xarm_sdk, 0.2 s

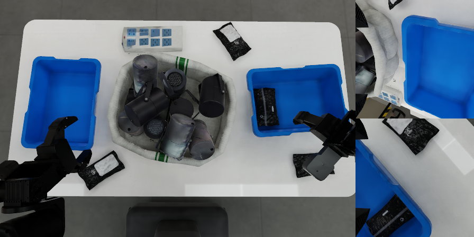R 393 -391 140, 13 -7 -99, 61 79 3, 94. L 379 263 177, 58 -22 -78, 81 23 54, 94. Camera 300 8 874, 17 -1 -99, 1 -100 1
right.set_servo_cartesian([393.0, -391.2, 139.8, 178.3, 8.4, 141.9])
right.set_gripper_position(850)
left.set_servo_cartesian([379.0, 263.5, 177.4, 145.4, 18.4, 93.9])
left.set_gripper_position(850)

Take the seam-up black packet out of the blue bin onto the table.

right.set_servo_cartesian([426.6, -368.4, 120.7, 177.2, 8.4, 154.8])
right.set_gripper_position(845)
left.set_servo_cartesian([410.7, 277.1, 209.5, 137.8, 15.7, 86.7])
left.set_gripper_position(847)
